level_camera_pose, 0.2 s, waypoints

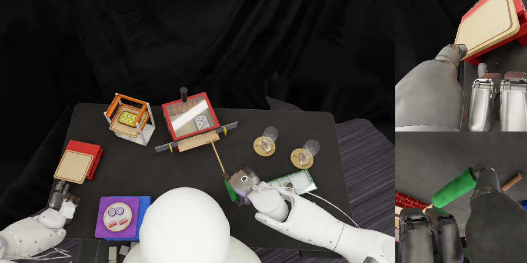R 126 1034 300, -2 99 14, 33 14 -93, 80, tips -59 -53 202, -59 -148 199, -28 -76 99, -8 -78 93, 10 -84 81. L -518 1097 339, 9 7 99, 0 100 -7, 32, tips -44 79 199, -43 121 200, -19 77 101, 2 79 94, 20 86 84. Camera 1165, -1 89 46, 100 1 0
R531758325498599514533514407080t500500500i500500500m500500500r500500500l500500500 L370774335509507599500600493032t500500500i500500500m500500500r500500500l500500500

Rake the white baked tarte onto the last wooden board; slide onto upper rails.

R531758325498599514533514407036 L372774340509507599500600493032
